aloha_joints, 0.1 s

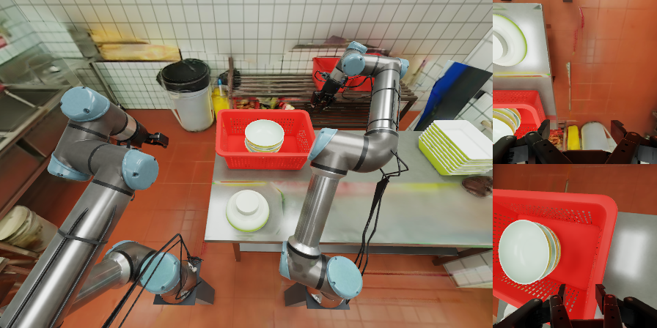R joints 71 -46 29 -63 -74 -213, 752 -334 321, -8 31 -95, 20 -92 -33, 47. L joints 73 -126 111 -102 -82 -15, 374 365 430, 47 1 -88, -1 100 1, 88. Camera -112 10 932, 63 2 -78, 2 -100 -1
[1.278, -2.193, 1.935, -1.785, -1.426, -0.257, 1.00, 1.245, -0.798, 0.509, -1.095, -1.292, -3.710, 0.53]

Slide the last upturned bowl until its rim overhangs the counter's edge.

[1.278, -2.193, 1.935, -1.785, -1.426, -0.257, 1.00, 1.070, -0.892, 0.640, -1.177, -1.335, -3.706, 0.53]
